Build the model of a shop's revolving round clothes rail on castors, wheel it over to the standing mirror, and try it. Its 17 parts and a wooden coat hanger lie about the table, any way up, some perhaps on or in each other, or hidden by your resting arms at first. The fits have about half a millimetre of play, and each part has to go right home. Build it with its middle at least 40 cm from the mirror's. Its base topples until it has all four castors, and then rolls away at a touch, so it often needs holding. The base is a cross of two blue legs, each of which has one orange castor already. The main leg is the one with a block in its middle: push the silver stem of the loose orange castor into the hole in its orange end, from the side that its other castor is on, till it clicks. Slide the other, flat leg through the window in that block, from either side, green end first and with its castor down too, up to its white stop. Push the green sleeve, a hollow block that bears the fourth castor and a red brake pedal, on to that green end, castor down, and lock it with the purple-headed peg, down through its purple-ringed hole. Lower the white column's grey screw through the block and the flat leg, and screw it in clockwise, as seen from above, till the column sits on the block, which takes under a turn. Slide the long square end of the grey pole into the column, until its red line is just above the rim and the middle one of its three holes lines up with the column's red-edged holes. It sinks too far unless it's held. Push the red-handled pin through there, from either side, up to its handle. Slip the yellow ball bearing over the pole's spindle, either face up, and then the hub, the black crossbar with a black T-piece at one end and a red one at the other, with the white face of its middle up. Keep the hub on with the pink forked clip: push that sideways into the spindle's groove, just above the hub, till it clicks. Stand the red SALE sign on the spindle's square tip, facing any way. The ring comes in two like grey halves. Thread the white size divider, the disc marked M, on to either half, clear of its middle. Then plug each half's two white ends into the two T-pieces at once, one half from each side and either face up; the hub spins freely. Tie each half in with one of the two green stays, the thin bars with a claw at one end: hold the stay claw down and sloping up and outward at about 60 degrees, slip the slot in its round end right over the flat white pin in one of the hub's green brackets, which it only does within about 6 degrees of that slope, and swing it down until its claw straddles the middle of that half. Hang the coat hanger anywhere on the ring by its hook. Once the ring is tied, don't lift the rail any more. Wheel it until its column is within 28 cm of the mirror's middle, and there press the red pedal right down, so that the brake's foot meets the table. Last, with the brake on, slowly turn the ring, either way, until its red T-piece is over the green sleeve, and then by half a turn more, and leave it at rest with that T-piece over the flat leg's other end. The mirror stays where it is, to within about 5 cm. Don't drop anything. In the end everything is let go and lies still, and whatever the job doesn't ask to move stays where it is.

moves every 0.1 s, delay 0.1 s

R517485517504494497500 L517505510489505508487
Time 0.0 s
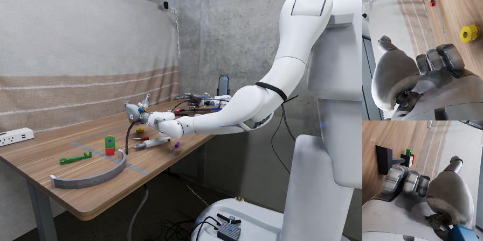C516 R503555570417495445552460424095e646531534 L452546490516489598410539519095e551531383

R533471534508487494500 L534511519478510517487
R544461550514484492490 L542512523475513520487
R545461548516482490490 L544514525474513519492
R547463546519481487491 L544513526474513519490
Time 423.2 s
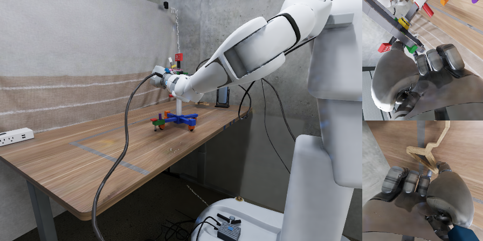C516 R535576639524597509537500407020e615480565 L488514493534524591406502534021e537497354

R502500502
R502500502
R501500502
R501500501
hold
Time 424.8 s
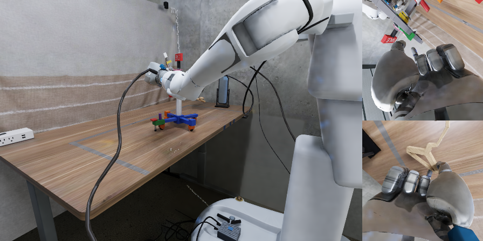C516 R525561621500593463501463407020e609473564 L484510480534524591406502535021e539488349

R479473473482518510490 L486515478498500501507
R478474473482518510490 L486520480497501502507
R479476474482518509490 L488525485498501502505
R480479473481518509490 L489529489498500501500e508527504
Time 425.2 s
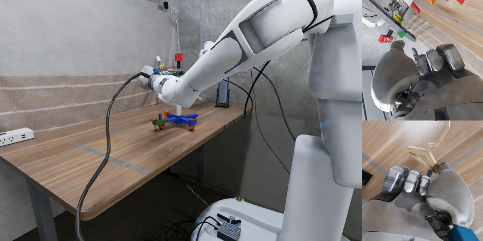C516 R517550609473577442483437425020e606471563 L479517471535527590407500536028e541491348

R480481472481518510490 L493530495498500501500e509530506
R481482472481518510490 L494528496
R482484471481518509490 L497528499499500501500
R481485471481518509490 L499530502498501501500
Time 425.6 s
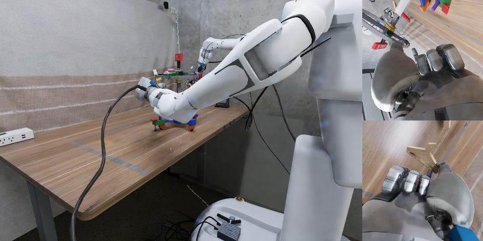C516 R510544599451558435476419446020e606473562 L477528470535530589407500536028e543500351

R481486470480518510490 L499517502
R483488473480519509490 L499504500
R487491476481520508490 L500498500
R485492472479520509490e528546498 Le503504500
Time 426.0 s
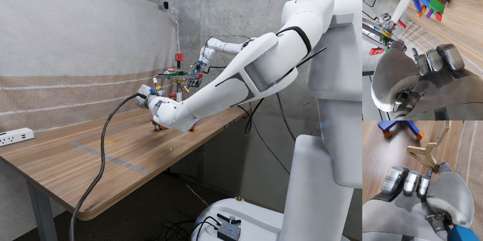C516 R502537587429534438478406475020e610481562 L477534471535531588407500537028e544504353

R484493468477521510490e535547497 Le504505500
R489499470478521508490e539545495
R495506471483516504490
R497505471488512503490
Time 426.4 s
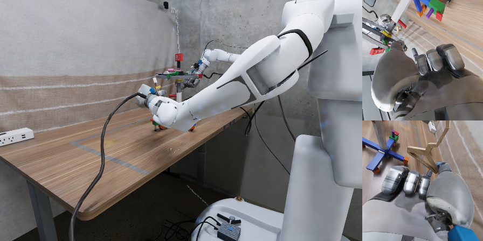C516 R494531575411506454489401508020e620496561 L477534471535531588407500537028e544505353

R498499473492507503490
R501499472495503502490e520505502
R503501485e514497505
R503503496
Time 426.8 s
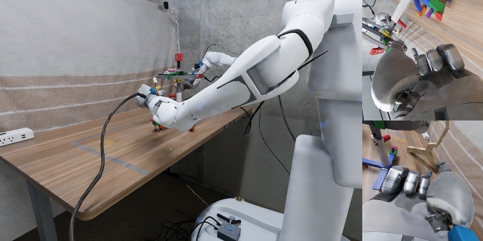C516 R493531565407498462494402519020e628503559 L477534471535531588407500537028e544505353

R501502501
hold
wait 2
R500500498
R500500495500500501490
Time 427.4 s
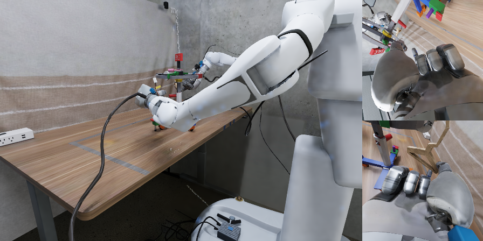C516 R493531564407499462494402519020e629503560 L477534471535531588407500537028e544505353

R501502492
R501502496e506487508
R501501496500499501490e507483510
R502502497
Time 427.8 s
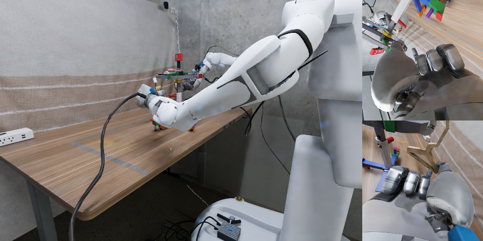C516 R493531562408497462495402520020e631502560 L477534471535531588407500537028e544505353

R501502493
R500500494
R501501494e504488506
R502502493e505486508
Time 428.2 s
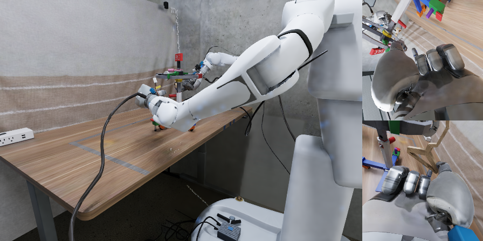C516 R493531560408496461496402519020e632499562 L477534471535531588407500537028e544505353

R502501494
R501500495
R501500495
R501501494e503491504
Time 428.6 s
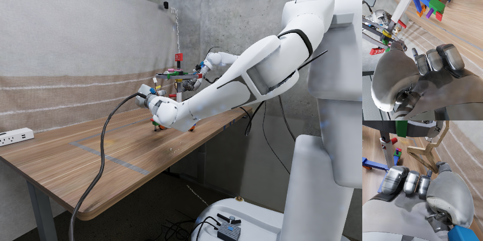C516 R494532558408497461495402519020e633496564 L477534471535531588407500537028e544505353

R502502493e503489505
R502503494
R501503494
R501502495
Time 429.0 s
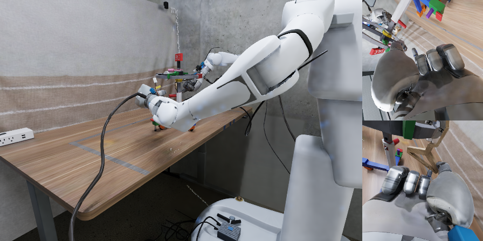C516 R494533555408497461495402519020e634494565 L477534471535531588407500537028e544505353

R501505497
R501507499e500494503
R501508499e500493503
R501507500
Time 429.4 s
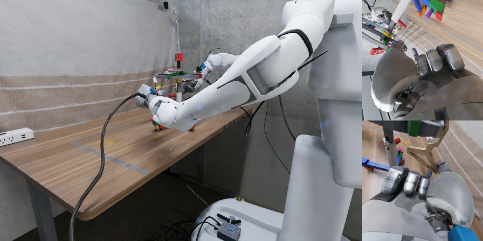C516 R494534554408497461495402519020e635493565 L477534471535531588407500537028e544505353

R500503500
hold
hold
hold
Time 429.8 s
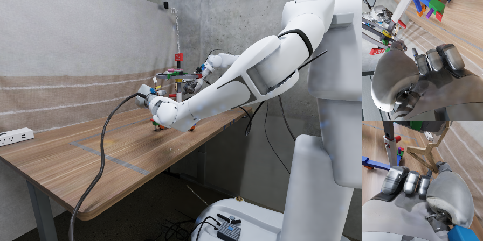C516 R494536554408497461495402519020e635493565 L477534471535531588407500537028e544505353

R499500500500500500522
R500500500500500500522
R500500500500500500516
hold
hold
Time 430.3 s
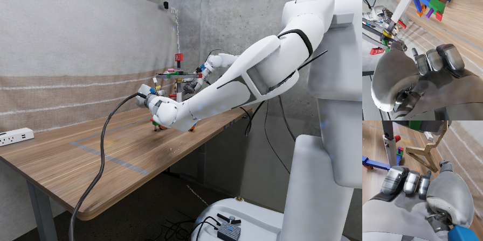C516 R494536554408497461495402519036e635493565 L477534471535531588407500537028e544505353

hold
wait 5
R512501504
R524502509
R529506511506499500500
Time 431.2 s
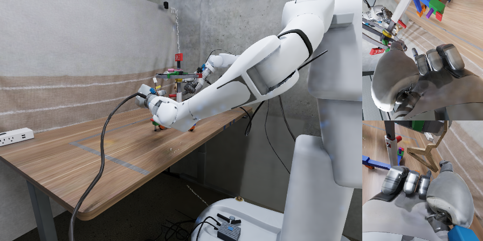C516 R498536556408497461496402519037e639492566 L477534471535531588407500537028e544505353

R528508507512498501500
R525509499518497502500 L495510509488505509506
R524511494523496502500 L491520517477511518506
R521511486526495503507 L484515519475512521508
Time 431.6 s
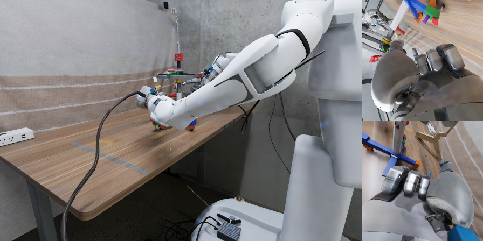C516 R507538558409503459498400497037e648489566 L477539473537545581410497543032e542505355

R520513482528495503507 L482513520475512521506
R517516475529495502505 L485514522476512520507
R514516471529495502500 L485512522477512520505
R510515465528494503500 L487511521479511518505
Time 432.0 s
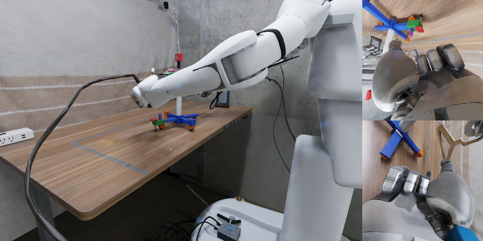C516 R513541554411518458504412453043e653491565 L472549480530581550421492561041e533502362

R507515461527494502500 L488509521480511517500
R505516460526494502500 L490510520481510516500
R503515460526494502500 L491509520482510515500
R501517462525495501500e514588437 L492509518483509514500
